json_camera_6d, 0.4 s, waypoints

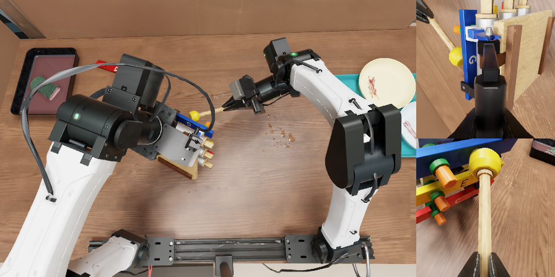R 52 -86 700, -85 34 40, -32 -94 12, 9. L -89 -18 549, 20 0 98, -45 89 9, 17. Camera 795, -3 -32 -95
{"right": {"position": [0.052, -0.086, 0.700], "rotation": [-0.415, 0.032, -0.909, -0.325, -0.939, 0.116], "gripper": 0.009}, "left": {"position": [-0.089, -0.018, 0.549], "rotation": [0.871, 0.459, -0.179, -0.449, 0.889, 0.095], "gripper": 0.017}}

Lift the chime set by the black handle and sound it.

{"right": {"position": [0.048, -0.076, 0.705], "rotation": [-0.424, 0.022, -0.906, -0.316, -0.941, 0.124], "gripper": 0.000}, "left": {"position": [-0.089, -0.018, 0.549], "rotation": [0.871, 0.459, -0.178, -0.449, 0.889, 0.095], "gripper": 0.000}}
